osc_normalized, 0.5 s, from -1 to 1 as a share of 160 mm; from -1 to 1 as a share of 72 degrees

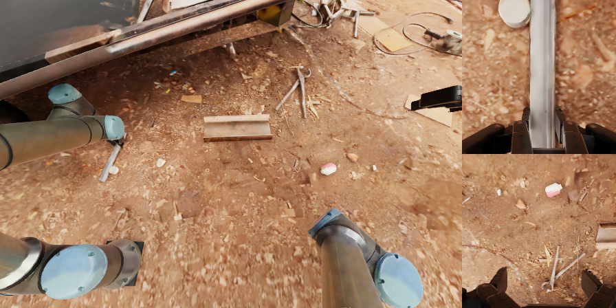R 371 -458 417, 46 1 -89, -1 100 1, 88. L 476 545 17, -1 1 -100, 12 99 0, 31. Camera 70 4 759, 44 1 -90, 2 -100 0

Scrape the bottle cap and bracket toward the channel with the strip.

[0.000, 0.000, 0.000, 0.000, 0.000, 0.000, -1.00, -0.013, -0.459, 0.005, 0.000, -0.008, 0.071, 1.00]
